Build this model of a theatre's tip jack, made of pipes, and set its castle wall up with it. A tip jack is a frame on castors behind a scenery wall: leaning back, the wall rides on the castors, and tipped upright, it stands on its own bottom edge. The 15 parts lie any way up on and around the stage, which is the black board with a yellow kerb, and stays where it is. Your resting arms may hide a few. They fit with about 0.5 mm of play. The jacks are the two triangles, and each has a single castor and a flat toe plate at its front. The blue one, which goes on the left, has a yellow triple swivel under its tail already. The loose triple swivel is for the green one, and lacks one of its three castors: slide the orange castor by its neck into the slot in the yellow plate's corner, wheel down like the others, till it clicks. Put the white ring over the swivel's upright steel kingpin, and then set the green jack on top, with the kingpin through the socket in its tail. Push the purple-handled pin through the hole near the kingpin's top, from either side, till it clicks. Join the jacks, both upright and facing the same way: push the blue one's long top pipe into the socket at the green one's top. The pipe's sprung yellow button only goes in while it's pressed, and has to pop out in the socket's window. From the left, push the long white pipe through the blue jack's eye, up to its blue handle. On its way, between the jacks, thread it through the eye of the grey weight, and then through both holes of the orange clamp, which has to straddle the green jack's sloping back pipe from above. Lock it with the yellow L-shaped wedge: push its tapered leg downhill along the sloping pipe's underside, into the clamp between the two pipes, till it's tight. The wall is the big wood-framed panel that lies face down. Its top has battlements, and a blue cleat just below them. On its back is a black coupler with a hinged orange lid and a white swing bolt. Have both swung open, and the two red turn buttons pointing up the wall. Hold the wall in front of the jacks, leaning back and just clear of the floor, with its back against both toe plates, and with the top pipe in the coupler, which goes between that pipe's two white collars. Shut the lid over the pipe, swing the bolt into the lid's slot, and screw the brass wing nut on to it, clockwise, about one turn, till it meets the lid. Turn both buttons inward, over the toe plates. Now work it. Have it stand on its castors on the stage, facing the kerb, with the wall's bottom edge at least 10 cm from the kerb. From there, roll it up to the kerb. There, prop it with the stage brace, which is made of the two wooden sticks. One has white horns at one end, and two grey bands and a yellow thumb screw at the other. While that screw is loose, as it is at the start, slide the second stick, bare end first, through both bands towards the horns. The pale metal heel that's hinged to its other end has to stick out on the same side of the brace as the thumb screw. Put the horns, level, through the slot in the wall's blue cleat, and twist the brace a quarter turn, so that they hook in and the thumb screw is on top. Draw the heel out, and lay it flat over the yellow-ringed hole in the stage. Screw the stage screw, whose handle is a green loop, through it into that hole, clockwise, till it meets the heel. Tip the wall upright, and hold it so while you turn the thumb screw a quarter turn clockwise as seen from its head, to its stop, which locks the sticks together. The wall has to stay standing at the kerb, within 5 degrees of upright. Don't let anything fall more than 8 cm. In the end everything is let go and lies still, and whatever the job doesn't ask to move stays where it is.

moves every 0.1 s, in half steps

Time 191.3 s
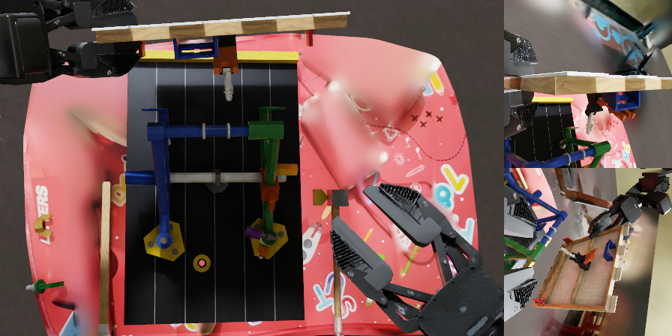C580 R534642266435530570569486571037e609605143 L473654313571561534510539409014e402617210

R503508530503488490500 L486548491502504510490
R501510528501488490500 L489542483500502506490
R500516534501484486500 L493550472502504504490
R502514544505482484500 L492568460502504506490
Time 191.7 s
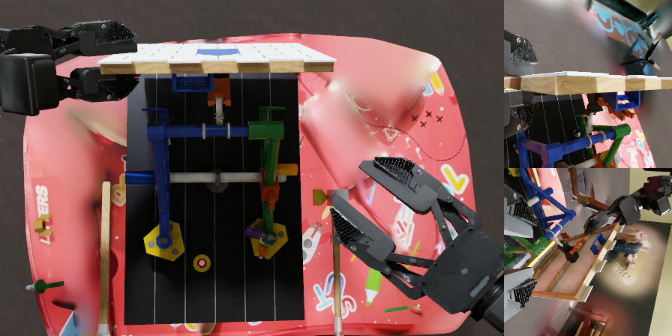C580 R534645272431535563559479578037e614607155 L472664309570564533505541409014e401618207

R503510528504488492500 L493544474
R504514538503484488500 L494516490
R501520554503474480500 L496498504
R505520570507470476500 L496498504
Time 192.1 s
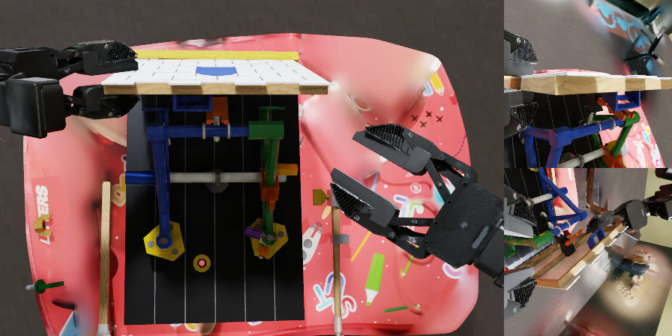C580 R534648281426542552544471585037e618607170 L472668306569565532504541409014e400619204

R505522570507470476500 L494498504
R503522568505472476500 L494498504
R501522568507472476500 L496498504
R499520564507472478500 L496498504
